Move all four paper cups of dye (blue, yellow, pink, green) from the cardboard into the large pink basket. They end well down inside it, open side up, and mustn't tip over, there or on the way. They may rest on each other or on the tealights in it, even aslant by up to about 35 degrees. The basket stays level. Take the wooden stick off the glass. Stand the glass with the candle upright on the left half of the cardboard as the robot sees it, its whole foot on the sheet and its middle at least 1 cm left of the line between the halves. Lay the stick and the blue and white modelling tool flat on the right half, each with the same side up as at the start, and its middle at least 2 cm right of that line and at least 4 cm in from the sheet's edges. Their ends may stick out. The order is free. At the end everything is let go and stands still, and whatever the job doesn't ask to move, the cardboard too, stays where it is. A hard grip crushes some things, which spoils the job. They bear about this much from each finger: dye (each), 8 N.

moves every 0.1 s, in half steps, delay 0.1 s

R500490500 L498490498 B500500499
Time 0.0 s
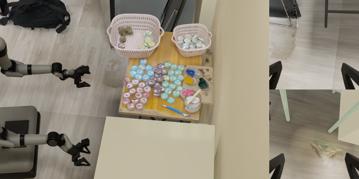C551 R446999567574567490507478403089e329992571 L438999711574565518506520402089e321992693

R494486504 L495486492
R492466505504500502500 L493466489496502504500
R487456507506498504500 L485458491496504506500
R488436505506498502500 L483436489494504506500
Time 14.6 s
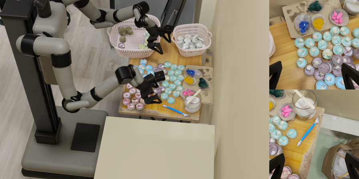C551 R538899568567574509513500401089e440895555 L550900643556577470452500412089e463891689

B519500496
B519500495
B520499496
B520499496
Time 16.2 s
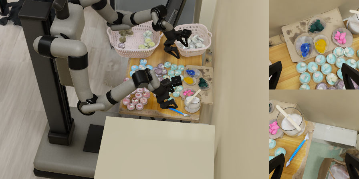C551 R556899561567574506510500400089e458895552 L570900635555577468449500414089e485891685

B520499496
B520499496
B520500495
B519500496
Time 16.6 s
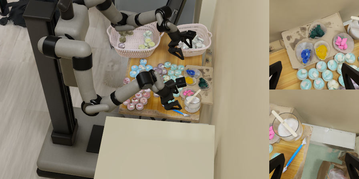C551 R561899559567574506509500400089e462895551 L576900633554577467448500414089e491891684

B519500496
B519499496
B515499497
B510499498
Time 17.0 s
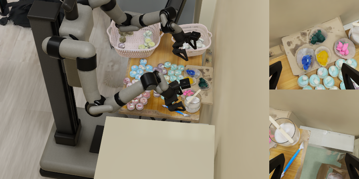C551 R565899557567574505508500400089e466895550 L581900631554577467448500415089e496891683

B505499499
hold
hold
hold
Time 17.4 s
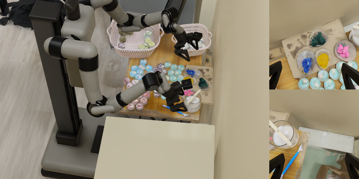C551 R566899556567574505508500400089e468895549 L582900631554577467447500415089e498890683

L500504502500504500500
L501508504500510500500
L503518508502518502500
L506524513505524503500e507440574
L508532521507530503500
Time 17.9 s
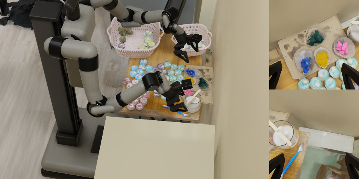C551 R566899556567574505508500400089e468895549 L582903630549578462439500421089e499885690

L511534528508534501500
L510536533509536502500
L512532532509536502500
L511530526506536501500
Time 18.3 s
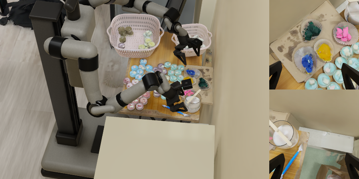C551 R566899556567574505508500400089e468895549 L582912633536582455421500438089e500870703

L510532523506536501500
L507516517504522501500
L504512513502520502500
L503514506502524502500
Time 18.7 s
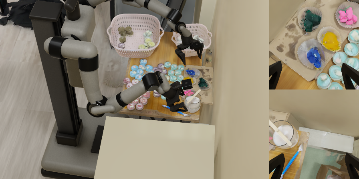C551 R566899556567574505508500400089e468895549 L583918637525584452411502455089e501862706

L504522513505524503500
L501512506502514502500
L502504500500512500500
L502506498500514500500
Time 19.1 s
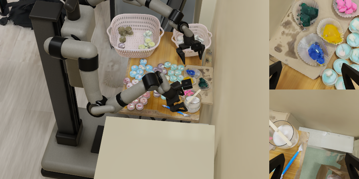C551 R566899556567574505508500400089e468895549 L584922640518586452406501466089e501860705

L500510502500514502500
L499512504500514502500
L500506500500512502500
L500504500500510502495
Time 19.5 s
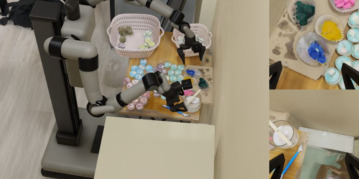C551 R566899556567574505508500400089e468895549 L584925641514586451403501474089e502859705

L500504498500512500495
L500502498500508500500
L497502496
L497498496
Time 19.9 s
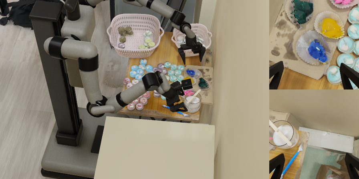C551 R566899556567574505508500400089e468895549 L585926641512586451402501478084e502859704

L498498498
hold
hold
hold
L501510494500506500500
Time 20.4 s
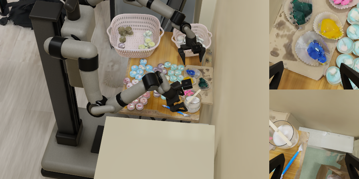C551 R566899556567574505508500400089e468895549 L584926641511586451402500479084e503860703

L502524487500512500500
L500536478500512500500
L500536476498510500500
L498532478498508502500
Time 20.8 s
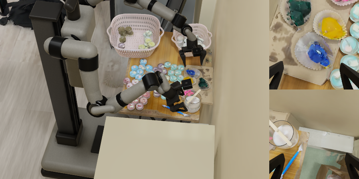C551 R566899556567574505508500400089e468895549 L586930639509587451401502485084e504861701

L497522486
L496520489
L496520487
L494524489
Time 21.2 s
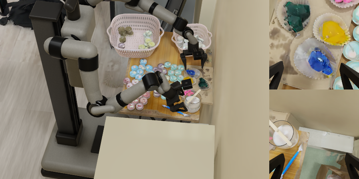C551 R566899556567574505508500400089e468895549 L587933636508587451401502488084e505863698

L494524489
L495518493
L495518493
L497518492
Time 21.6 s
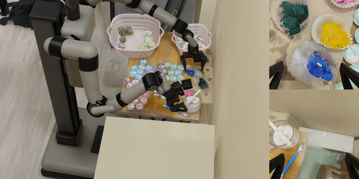C551 R566899556567574505508500400089e468895549 L587935635507587451401501488084e506865696

L497520492
L497514494498500500485
L497510496498500500486
L498506500500500500492
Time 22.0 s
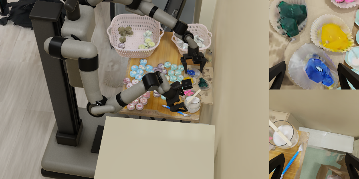C551 R566899556567574505508500400089e468895549 L586937634506587450401501489073e506866695

L496506501
L498506500
L498506500
L498506500
L496506501
L496506501
L498504500
L498504500
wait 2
L498502500500500500505
L498500500500500500505
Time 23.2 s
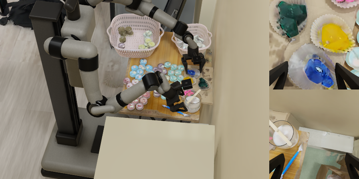C551 R566899556567574505508500400089e468895549 L586938634507586450401501488070e506866695

hold
L506490499
L508486499
L506488501
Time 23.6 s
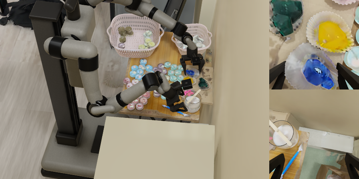C551 R566899556567574505508500400089e468895549 L585940634506587450401500489073e506867695

L504492499500500498495
L502496500500500500495
L502496500
L500496498
L500496500
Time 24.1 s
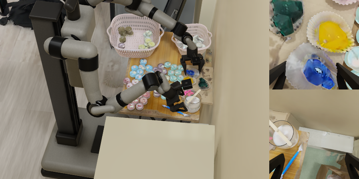C551 R566899556567574505508500400089e468895549 L585939634506587450401500488071e506867695

L500496500
hold
L502496500
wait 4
L498498500500500500504
hold
hold
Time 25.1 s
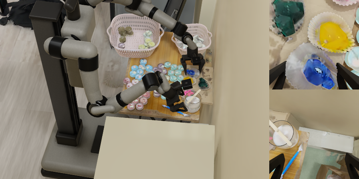C551 R566899556567574505508500400089e468895549 L586939634506587450401500488072e506867695

hold
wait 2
L500500500500500500496
hold
hold
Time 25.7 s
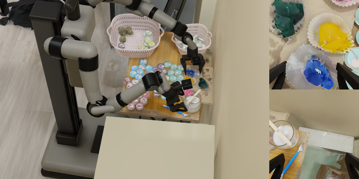C551 R566899556567574505508500400089e468895549 L586939633506586450401500489072e506867695

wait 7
L500492502
L500486502
L496468509500498500500
L494450513500496500500
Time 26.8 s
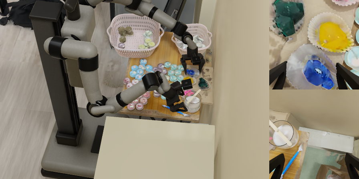C551 R566899556567574505508500400089e468895549 L585938634506586450401500489071e505866696

L486434525500486498500
L477430533502478498500
L465428543502470500500
L456430549502462500500
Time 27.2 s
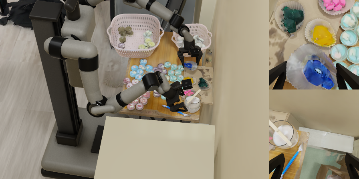C551 R566899556567574505508500400089e468895549 L581925637511586450402500478071e501860705

L451432554504462497500
L437448558504464501500
L436474561503470504500
L440486560503478504500
